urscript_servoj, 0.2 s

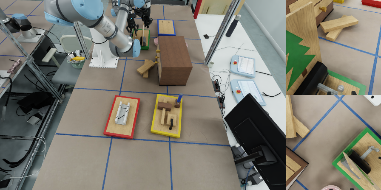R joints 25 -17 85 -112 103 -149, 392 155 269, 8 5 -100, -67 74 -2, 31. L joints -11 -81 -113 -164 -84 -17, 265 232 125, 29 -65 -71, -91 -41 0, 36. Camera 415 -1131 1006, -2 57 -82, 100 5 1
servoj([0.4277, -0.2989, 1.4819, -1.9634, 1.7966, -2.6017]) # right
rq_move(166) # right
servoj([-0.1954, -1.4206, -1.9669, -2.8672, -1.4603, -0.2914]) # left
rq_move(150) # left

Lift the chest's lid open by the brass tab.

servoj([0.4603, -0.3683, 1.5815, -1.9741, 1.7954, -2.1996]) # right
rq_move(168) # right
rq_move(149) # left
